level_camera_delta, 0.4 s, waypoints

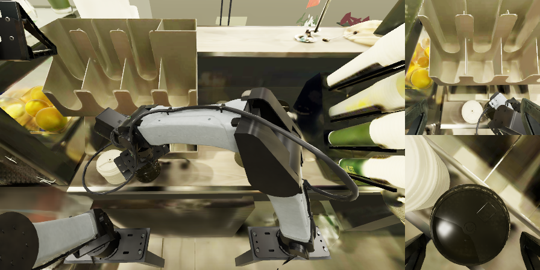R -185 464 290, -24 92 30, 75 -1 66, 98. L -295 109 276, -2 61 79, 100 0 2, 98. Camera 548, 1 75 66, 100 -1 0

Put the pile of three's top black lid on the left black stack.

R648464494513520513501 L500500500500500500500
